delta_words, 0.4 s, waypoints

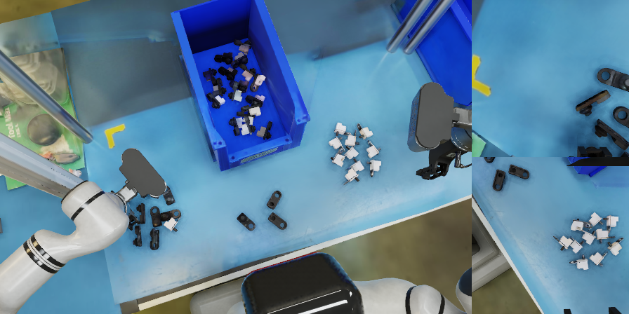R 357 716 199, 0 100 0, 23 0 97, 47. L -242 869 124, -12 98 14, 65 19 -73, 19. Camera 908, 0 96 27, 100 0 0

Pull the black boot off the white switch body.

R right 0 tipaway 0 close 1 L right 1 down 16 near 1 tipaway 0 open 11
